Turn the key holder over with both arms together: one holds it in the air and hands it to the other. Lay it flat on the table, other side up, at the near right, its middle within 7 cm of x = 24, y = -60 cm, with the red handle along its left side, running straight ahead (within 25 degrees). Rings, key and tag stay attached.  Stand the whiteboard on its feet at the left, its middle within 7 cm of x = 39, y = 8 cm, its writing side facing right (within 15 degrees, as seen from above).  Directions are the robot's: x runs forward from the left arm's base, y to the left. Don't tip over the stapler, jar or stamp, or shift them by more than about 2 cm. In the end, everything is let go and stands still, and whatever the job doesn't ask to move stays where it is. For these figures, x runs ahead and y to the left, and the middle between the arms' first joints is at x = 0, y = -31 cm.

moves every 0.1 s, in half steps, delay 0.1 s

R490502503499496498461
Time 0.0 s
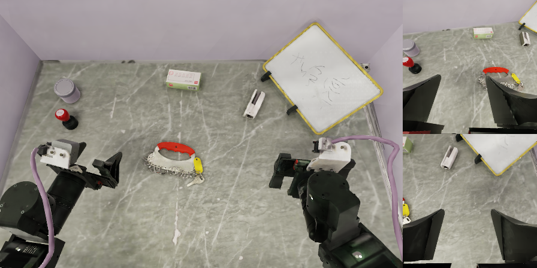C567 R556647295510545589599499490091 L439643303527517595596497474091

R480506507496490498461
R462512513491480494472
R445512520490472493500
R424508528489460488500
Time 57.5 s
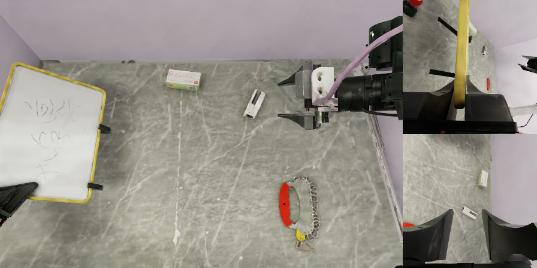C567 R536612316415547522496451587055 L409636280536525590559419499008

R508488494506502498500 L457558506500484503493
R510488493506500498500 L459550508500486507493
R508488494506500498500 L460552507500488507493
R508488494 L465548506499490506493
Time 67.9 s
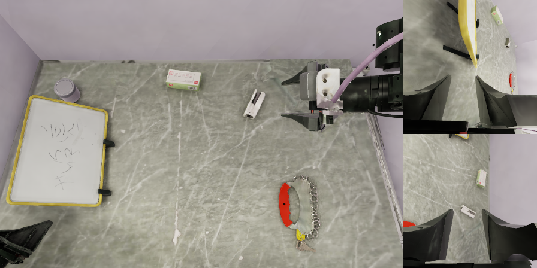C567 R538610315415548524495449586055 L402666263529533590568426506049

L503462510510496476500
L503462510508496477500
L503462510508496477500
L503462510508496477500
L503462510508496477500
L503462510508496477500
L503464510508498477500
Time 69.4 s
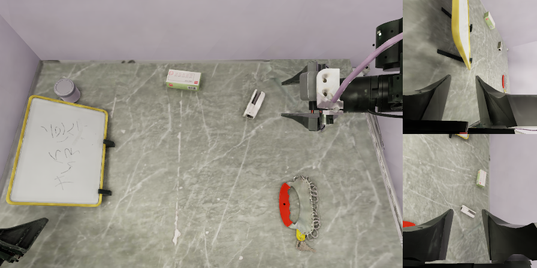C567 R538610315415548524495449586055 L402662265530528591562422503049

L503498500500500493500
L503498500500500493500
L503498500499500491500
L503498500500500493500
L503498500500500493500
L503498500500500493500
L503498500500500493500
L501498502501500494500
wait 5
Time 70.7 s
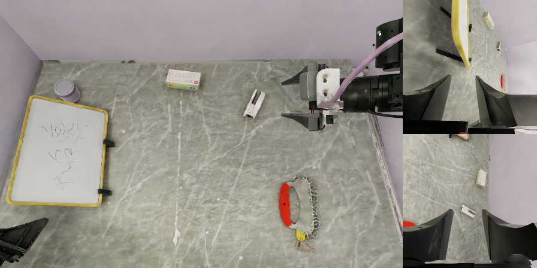C567 R538610315415548524495449586055 L402662265530527591561421503049

hold
hold
hold
hold
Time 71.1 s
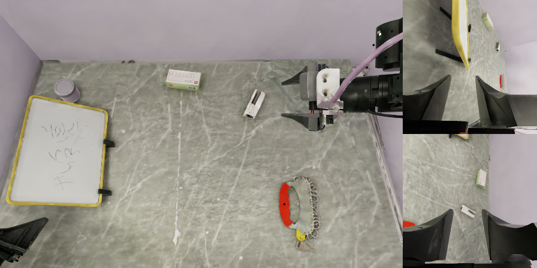C567 R538610315415548524495449586055 L402662265530526592560420503049

hold
hold
hold
hold
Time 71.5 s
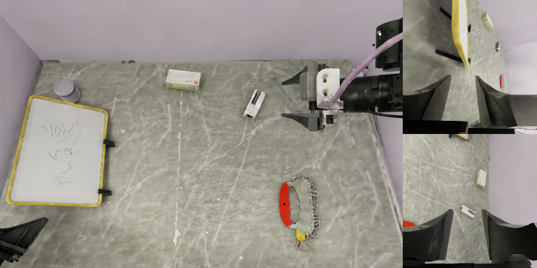C567 R538610315415548524495449586055 L402662265530526592560420503049

hold
hold
hold
hold
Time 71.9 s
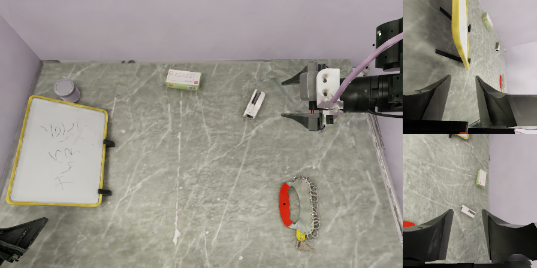C567 R538610315415548524495449586055 L402662265530526592560420503049

hold
hold
hold
hold
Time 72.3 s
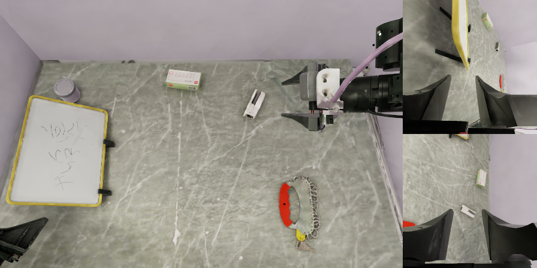C567 R538610315415548524495449586055 L402662265531526592560420503049

done
